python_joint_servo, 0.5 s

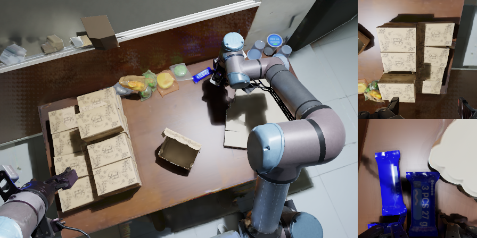R joints 81 -55 90 -126 -91 -109, 679 -282 23, 1 0 -100, -98 -19 -1, 50. L joints 72 -126 111 -102 -81 -15, 377 372 424, 48 1 -88, -2 100 0, 87. Camera 215 66 1146, 28 -9 -95, -30 -96 0
right.servo_j([1.409, -0.956, 1.571, -2.193, -1.583, -1.909])
right.gripper.move(0.050)
left.servo_j([1.262, -2.194, 1.934, -1.782, -1.413, -0.270])
left.gripper.move(0.087)

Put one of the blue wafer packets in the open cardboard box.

right.servo_j([1.411, -0.947, 1.578, -2.204, -1.583, -1.906])
right.gripper.move(0.051)
